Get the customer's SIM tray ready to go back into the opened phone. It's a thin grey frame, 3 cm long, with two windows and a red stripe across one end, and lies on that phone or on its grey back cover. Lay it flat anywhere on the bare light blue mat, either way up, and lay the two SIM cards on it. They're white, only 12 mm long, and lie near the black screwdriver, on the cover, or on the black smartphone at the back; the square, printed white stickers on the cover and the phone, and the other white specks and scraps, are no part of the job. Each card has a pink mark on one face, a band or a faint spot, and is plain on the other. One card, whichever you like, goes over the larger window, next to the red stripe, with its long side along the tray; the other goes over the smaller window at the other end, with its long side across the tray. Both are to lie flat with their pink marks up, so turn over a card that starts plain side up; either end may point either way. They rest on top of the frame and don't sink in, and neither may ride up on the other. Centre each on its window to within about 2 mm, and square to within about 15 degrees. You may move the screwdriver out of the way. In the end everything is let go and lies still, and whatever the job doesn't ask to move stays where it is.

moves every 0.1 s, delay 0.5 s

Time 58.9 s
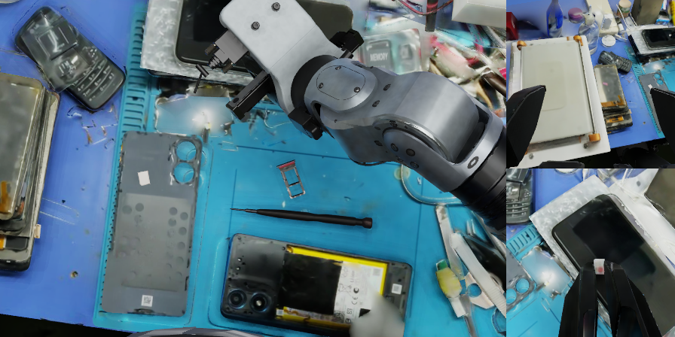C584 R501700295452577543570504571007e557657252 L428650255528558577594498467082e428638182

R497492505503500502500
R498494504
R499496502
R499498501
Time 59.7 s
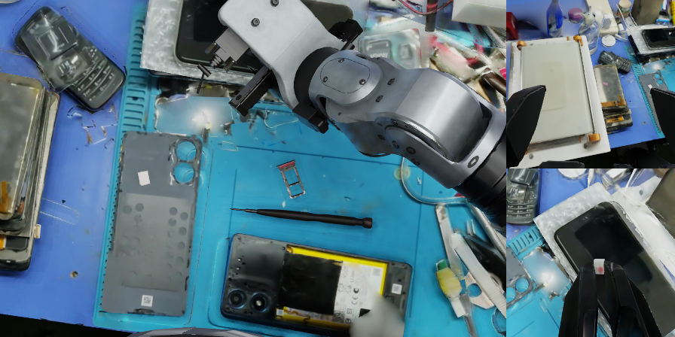C584 R500698296450575543568504574007e557655252 L428650255528558577594498467082e428638182

R499500503501499502500e501500499
R499500505502498504500e502501498
R499501508504496506500e504501497
R501503508505494506500e506502495
R501503507506491507500e507502494
R501503503507487506500e507502493
R502504498508483505500e508502493
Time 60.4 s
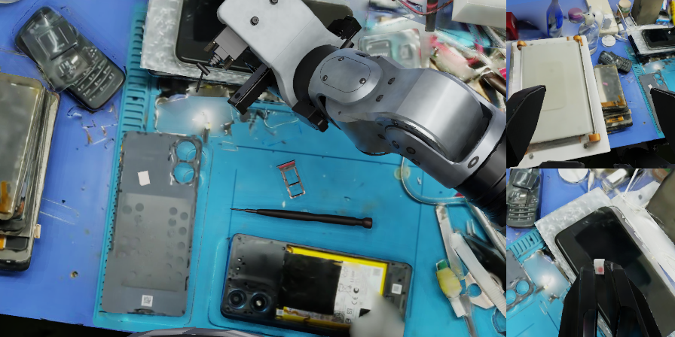C584 R499697297448573543567504574007e557655252 L428650255528558577594498467082e428638182

R503507490508478502500e508502492
R505511482508474500500e509502492
R508515473507470497500e509501492
R513520465505468494500e509501491
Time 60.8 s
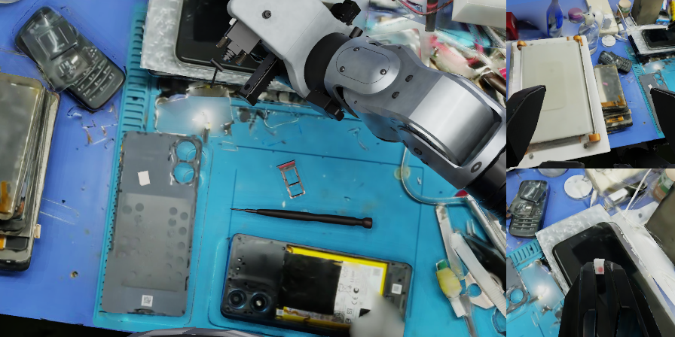C584 R498697300438566543560504580007e559656251 L428650255528558577594498467082e428638182

R518524458502466491500e508501491
R523527454500466489500e507501492
R527528453498468487500e507501492
R529527455496471487500e506501493
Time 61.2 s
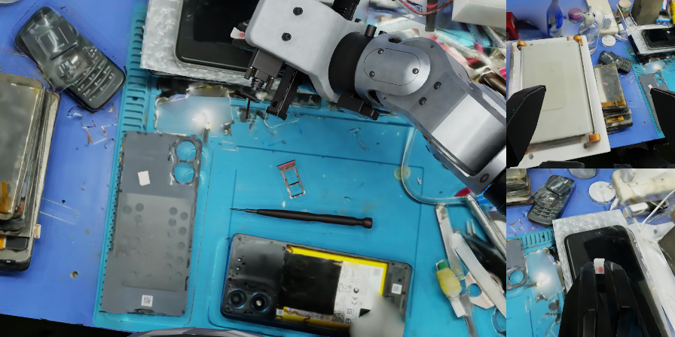C584 R499698296426559530536497593007e562656248 L428650255528558577594498467082e428638182

R529523460495475488500e505501494
R526518468495481490500e504500495
R519513478496488493500e503500496
R511509488497495496500e502500497
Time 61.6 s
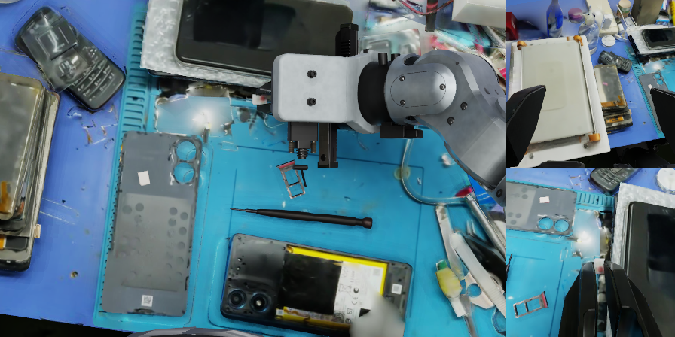C584 R504705282425566502496492600007e565656246 L428650255528558577594498467082e428638182

R506506493498499498500
R504505495
R504504496
R503504496
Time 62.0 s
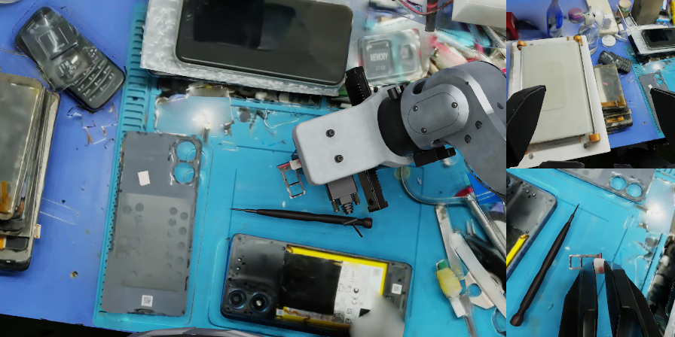C584 R513711271436574480467497594007e566656244 L428650255528558577594498467082e428638182

R503504496
R502503497
R501501499
hold
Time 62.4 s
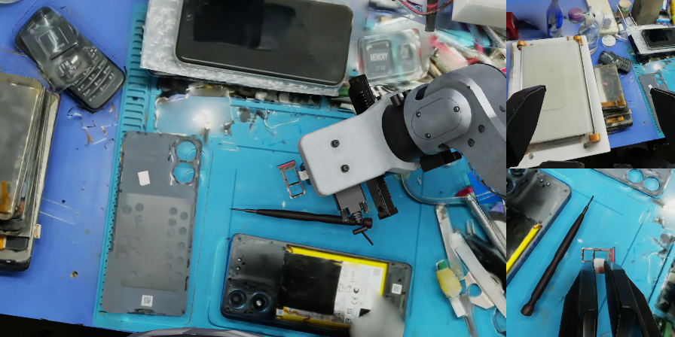C584 R514712269438575478464498593007e566656244 L428650255528558577594498467082e428638182

hold
R499501499
R498502498
R497502497
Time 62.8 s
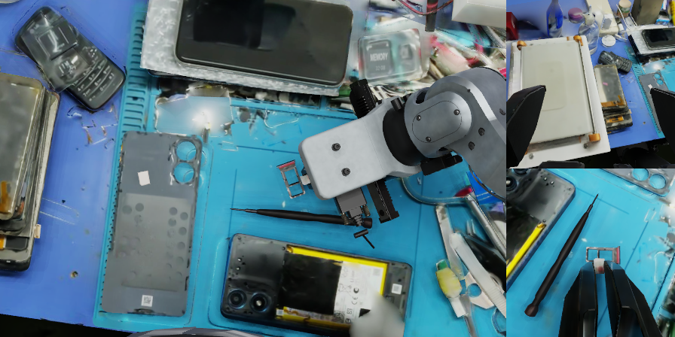C584 R515713268439576477464500593007e566656244 L428650255528558577594498467082e428638182

R496502497
R496502497
R496503497
R495503497
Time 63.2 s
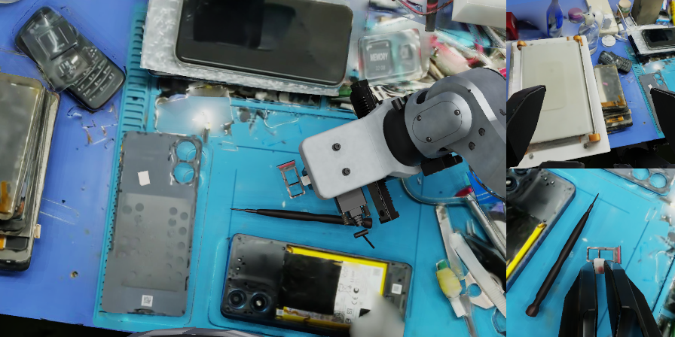C584 R515713268439576477464500593007e566656243 L428650255528558577594498467082e428638182

R496502497
R496502497
R496503497
R497503498
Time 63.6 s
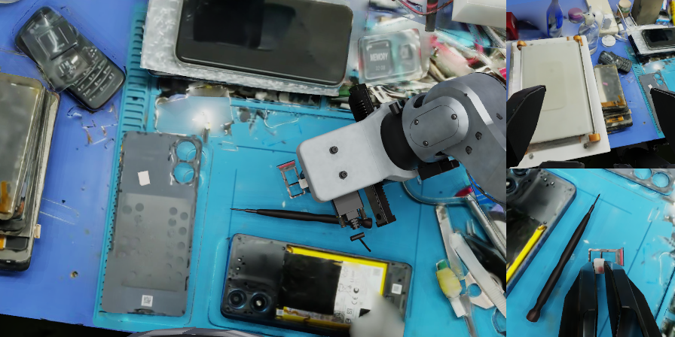C584 R514714267439575477465500594007e566657243 L428650255528558577594498467082e428638182

R497504498
R498504499
R498503499
R499502499
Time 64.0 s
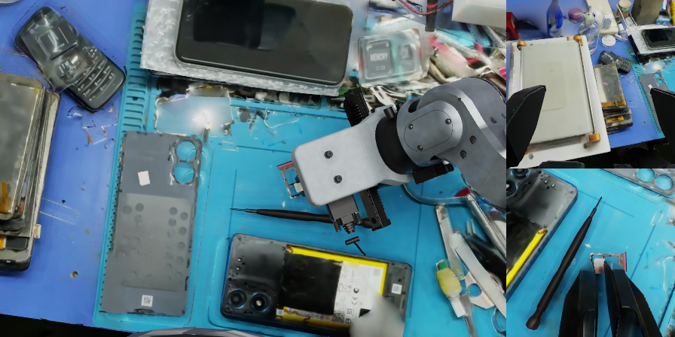C584 R513714267439575477465500594007e566657243 L428650255528558577594498467082e428638182

R498501499
hold
hold
hold
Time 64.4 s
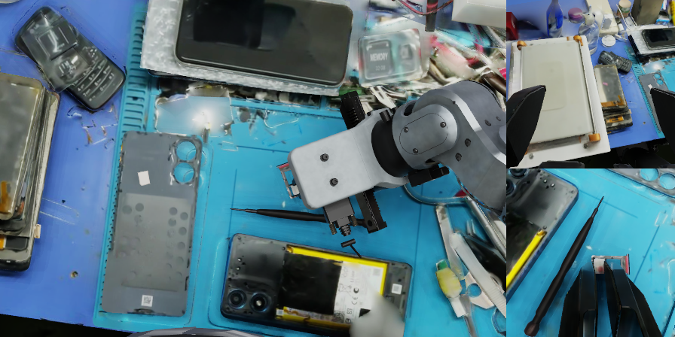C584 R513716266439575477465501594007e566658243 L428650255528558577594498467082e428638182

hold
hold
hold
hold
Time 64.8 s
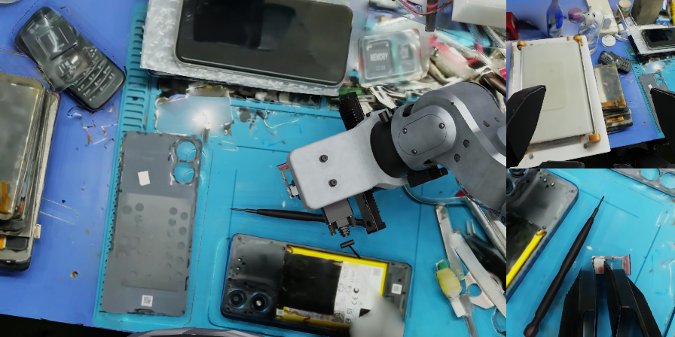C584 R513716266439575477465501594007e566658243 L428650255528558577594498467082e428638182

hold
hold
hold
R499500500500500500516
R499500500500500500516
R500500500500500500510
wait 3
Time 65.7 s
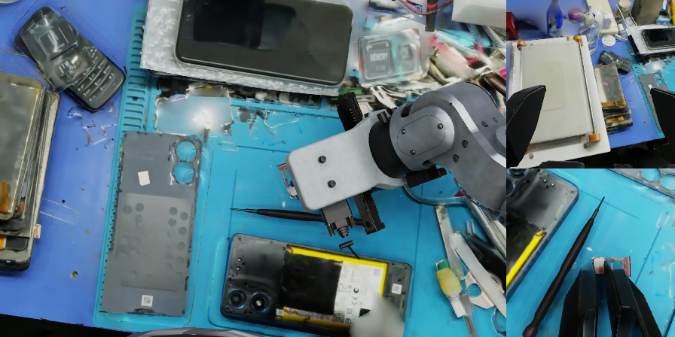C584 R512716266439575477464500593009e566658243 L428650255528558577594498467082e428638182

R500497501
R501495501
R500487501500504500500
R499479501500509500500
R498482501500507500500
R497491500500504501500
R497497501
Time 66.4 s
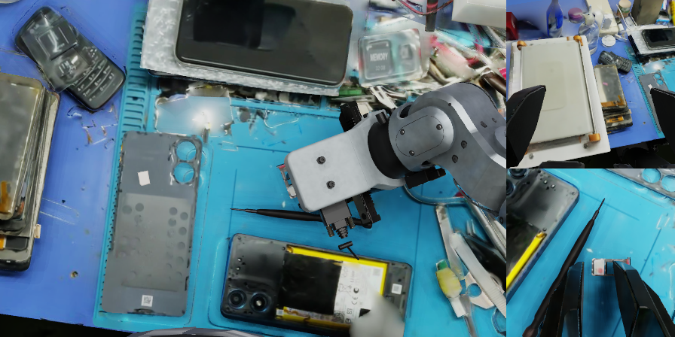C584 R512716266439576476464500593021e566657243 L428650255528558577594498467082e428638182

R498498502
hold
hold
R494499502499501501500e497501503
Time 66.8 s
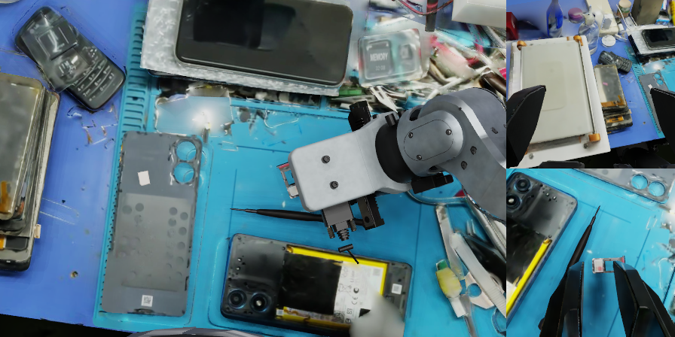C584 R513711266438576480470500595021e569655242 L428650255528558577594498467082e428638182

R478499506499503503500e490504510
R458499510498506505500e480506519
R443501510497508505500e470507525
R438504505497508502500e462504528
R442507499498506497500e458501527
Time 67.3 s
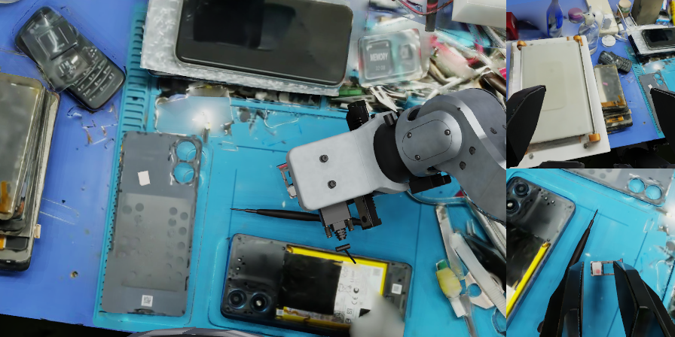C584 R512710266437576481471500596021e568655243 L428650255528558577594498467082e428638182

R452510495499505493500e459497523
R466512494500503491500e465496517
R481511495501502492500e476496510
R494507498501501495500e489498504
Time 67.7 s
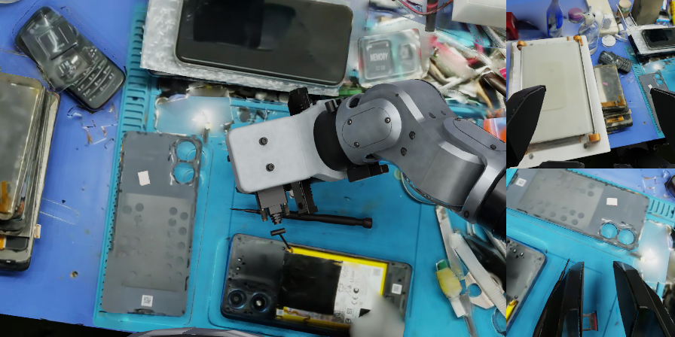C584 R495709269431571484476499597021e560657249 L428650255528558577594498467082e428638182

R500503501
R500501502
hold
hold
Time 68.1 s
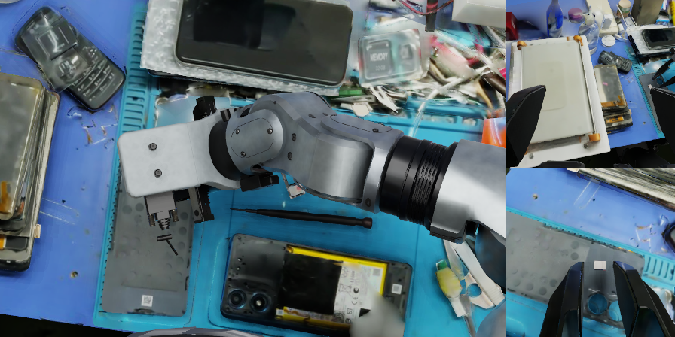C584 R478711267434574486480500598021e547656256 L428650255528558577594498467082e428638182

hold
hold
hold
hold
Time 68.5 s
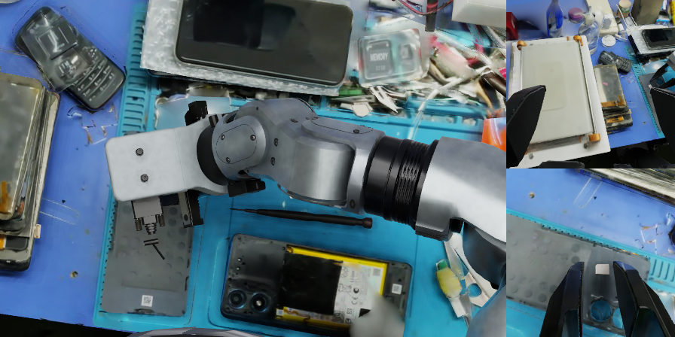C584 R478712267437576487481501598021e545656257 L428650255528558577594498467082e428638182

R500501501
R501503501
R501504502
R501505501
R501504500
R501505499
R501505499
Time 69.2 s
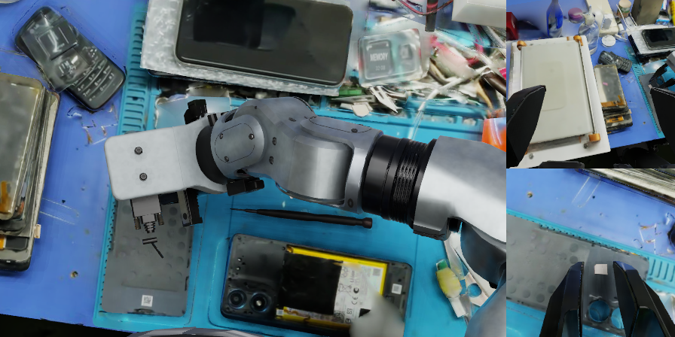C584 R478713267437577488481501598021e545656257 L428650255528558577594498467082e428638182

R501506499
R502506499
R502505499
R501505499
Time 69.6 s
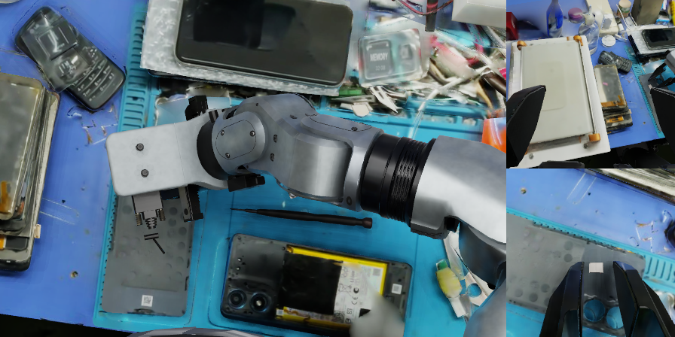C584 R478714269437577488481500598021e544656257 L428650255528558577594498467082e428638182

R501505499
R501506498
R501506498
R501505498
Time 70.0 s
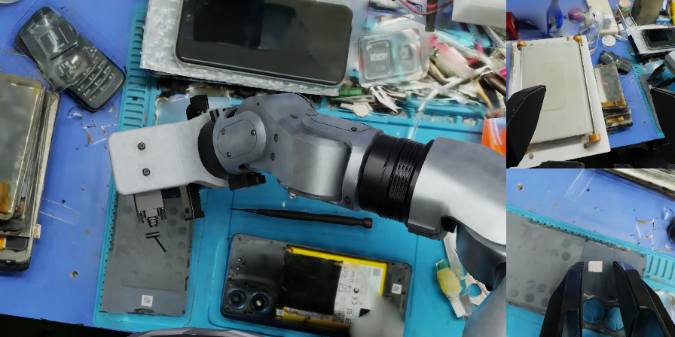C584 R478715269437577488481500598021e544657257 L428650255528558577594498467082e428638182

R501504498
R502504498
R502503498
R502503498
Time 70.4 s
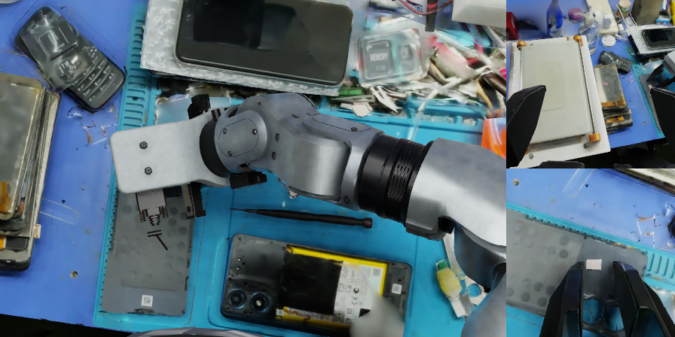C584 R478716269437576488481500598021e544658257 L428650255528558577594498467082e428638182

R502503498
R502503498
R502503498
R502503498
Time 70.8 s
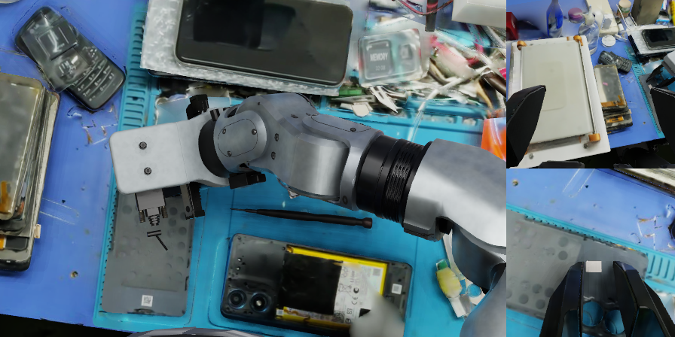C584 R478716269436576488481499598021e544658256 L428650255528558577594498467082e428638182

R502502498499500499488
R502501498499500499487
R502501497500495497492
R503502496502488494500
R504502496503483493500
R504502496503482492500
R505502496503482492500
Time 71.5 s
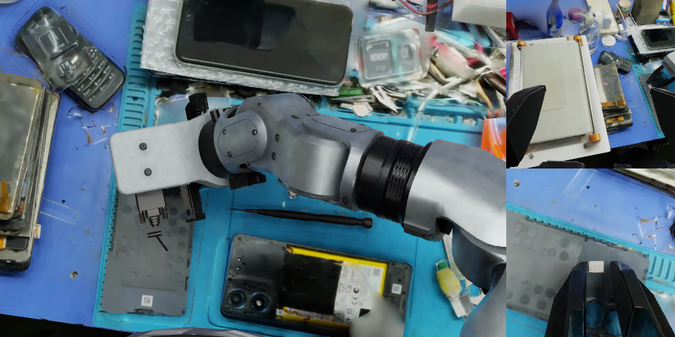C584 R477716269436576488481499598011e543658257 L428650255528558577594498467082e428638182

R505502496503482492500
R505502496503482492500
R505502496503482492500
R505502496503482492500
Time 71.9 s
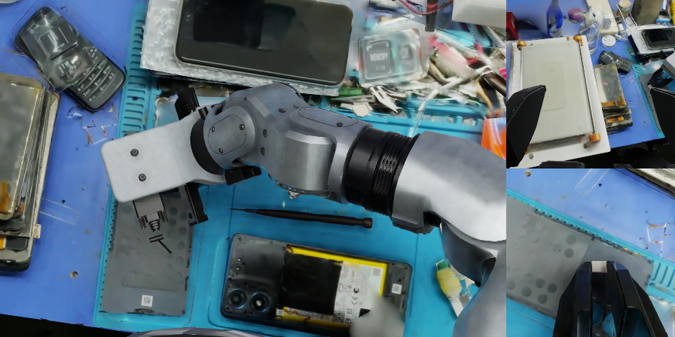C584 R478716268442579482468498595011e541656258 L428650255528558577594498467082e428638182

R506502495503482492500
R505502497502488494500
R505502498501494496500
R504502499500499498508
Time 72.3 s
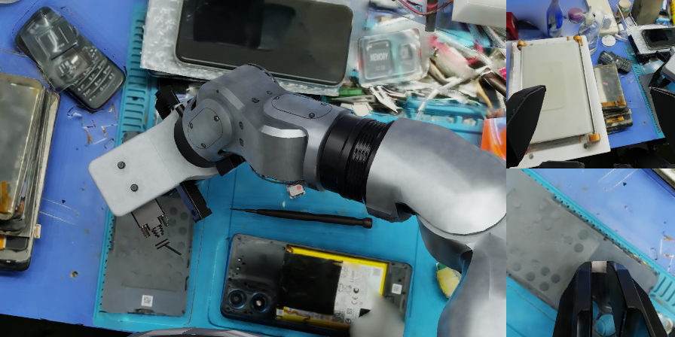C584 R478716267455585473446498584011e536654259 L428650255528558577594498467082e428638182

R504502500500499498508
R503502500500499498506
R504502500
R503501500
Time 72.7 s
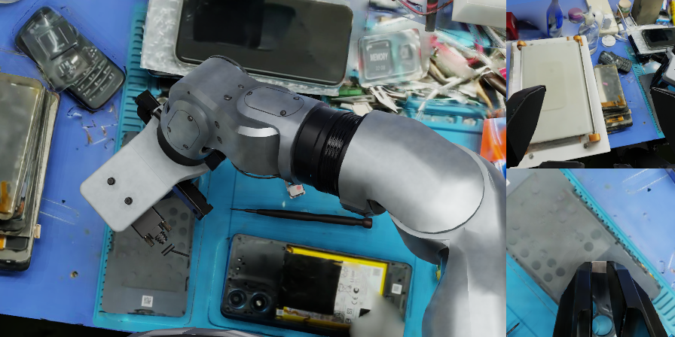C584 R479716266464588470434499575011e532652260 L428650255528558577594498467082e428638182

R503501500
R503498500
R503495500
R503487500
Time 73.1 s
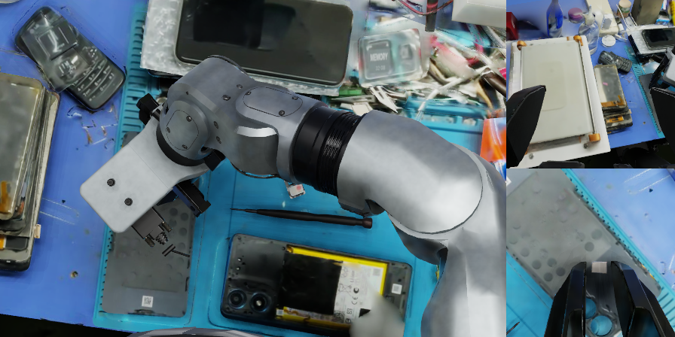C584 R479716265464588470433499575018e532652260 L428650255528558577594498467082e428638182

R501481501
R498483501
R496489500
R497494501
R497494502
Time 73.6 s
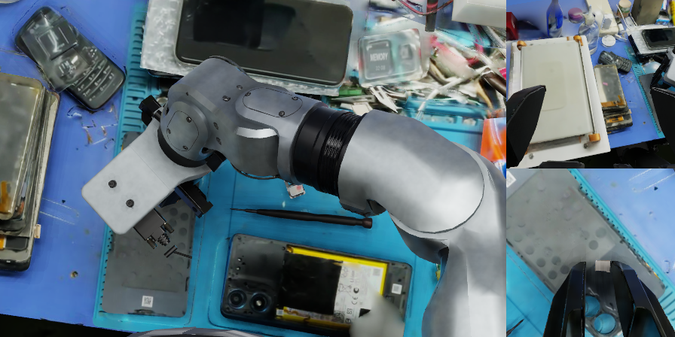C584 R480716265466589469433500574018e532652260 L428650255528558577594498467082e428638182

R497494503
R498496502
R499498501
hold
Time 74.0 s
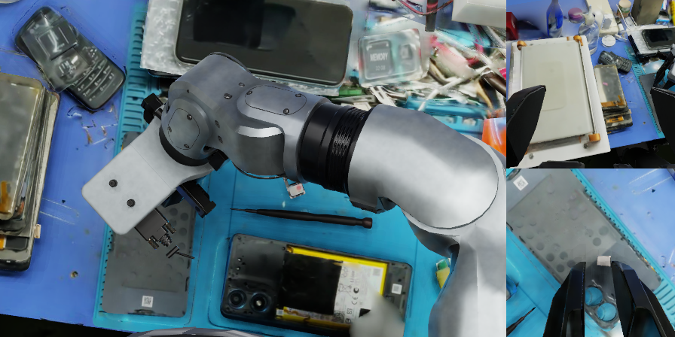C584 R481713265467589469433501574019e533649261 L428650255528558577594498467082e428638182

hold
R498499500500501501500e501501500
R494499499499504504500e502502499
R489498497498508507500e504504499
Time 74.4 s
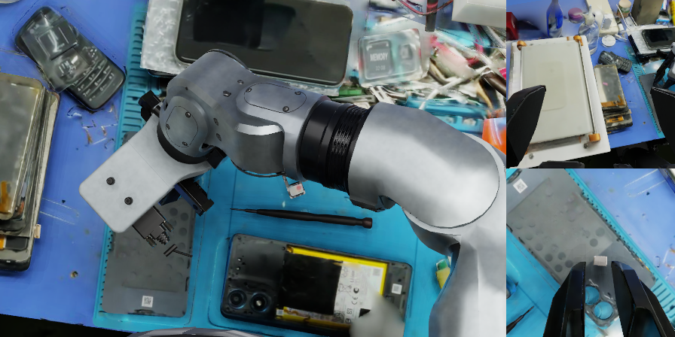C584 R480712265466589469433500574019e533649261 L428650255528558577594498467082e428638182

R484499495496512510500e507507498
R480497494495516513500e509510497
R479495496495520514500e511511496
R480492498495524515500e513512495
R481491499495526514500e513513494
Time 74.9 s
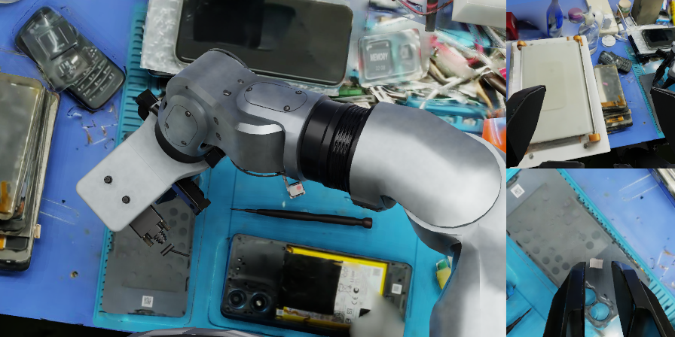C584 R478711265462587470436498577019e534649261 L428650255528558577594498467082e428638182

R485491501494527513500e513514493
R490491503494528511500e513514492
R496492505494528509500e514514491
R502494504495527506500e514514490
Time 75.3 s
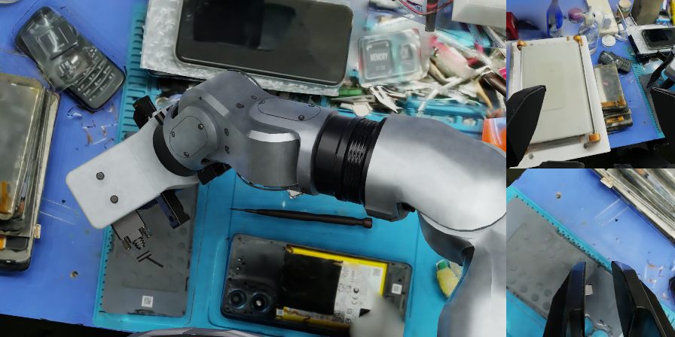C584 R472710264445580475452494587019e537652260 L428650255528558577594498467082e428638182

R507495502496526503500e514513489
R511497501496524501500e513512489
R514498499497521499500e512511489
R517500498497518498500e512510489
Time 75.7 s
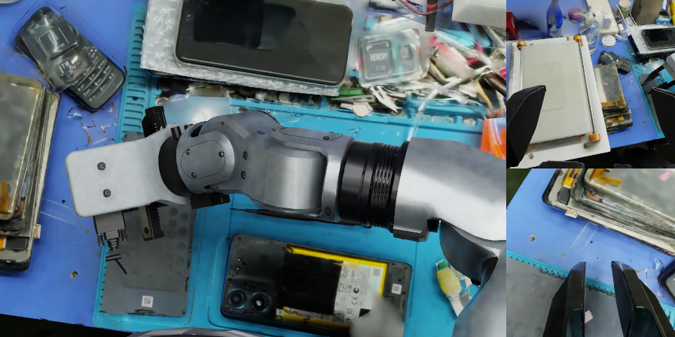C584 R468707266427568495489496599019e543657257 L428650255528558577594498467082e428638182

R518500496498515497500e511509489
R517500496499513497500e510507490
R514500495500510497500e507506492
R511501494500507497500e505505493
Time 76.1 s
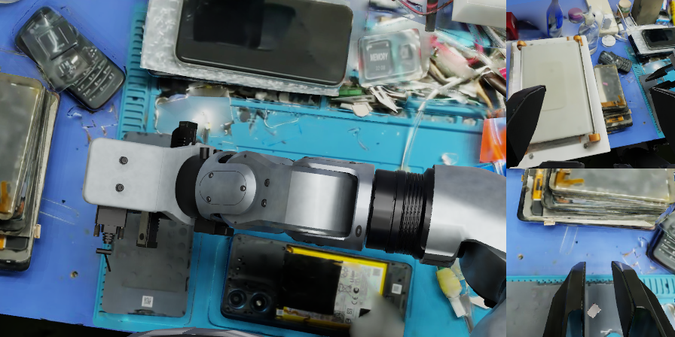C584 R471706267426567512516500599019e547661254 L428650255528558577594498467082e428638182

R507501494499503498500e503504495
R503501495e502503497
R501501496
R500502496
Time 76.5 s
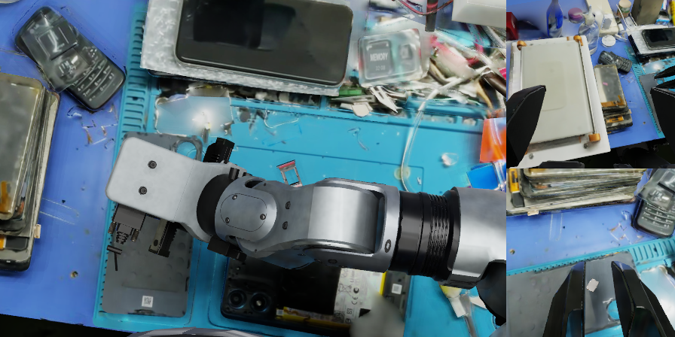C584 R477706268433569526536500593019e551664250 L428650255528558577594498467082e428638182

R500502495
R500502495
R500501496
hold
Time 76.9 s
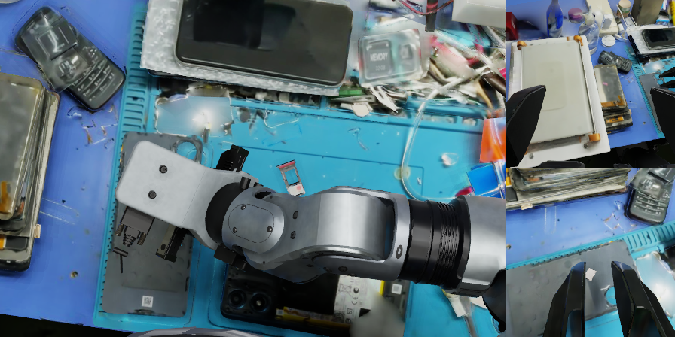C584 R479706267435571528539499592019e552664249 L428650255528558577594498467082e428638182

hold
hold
R499501500501502501500e499502499
R497503502502506502500e498505496
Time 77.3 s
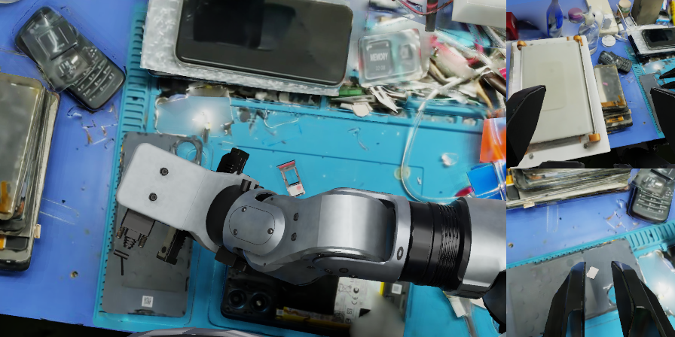C584 R479706266435571528539500592019e552665249 L428650255528558577594498467082e428638182

R493506503504511505500e497509493
R492507505506516507500e495513490
R495509506507521507500e495515488
R500509505506524507500e494515486
R503508501505524507500e494515486
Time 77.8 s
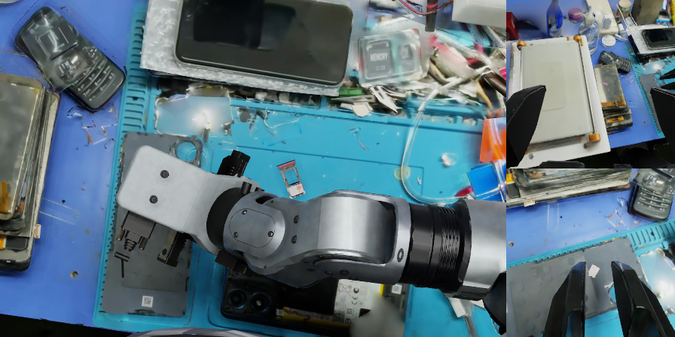C584 R479707266435571529540500591019e552665248 L428650255528558577594498467082e428638182

R506507499504523505500e495513486
R507506497503519504500e495510489
R506504497502513502500e497507492
R504502498501506501500e499503496
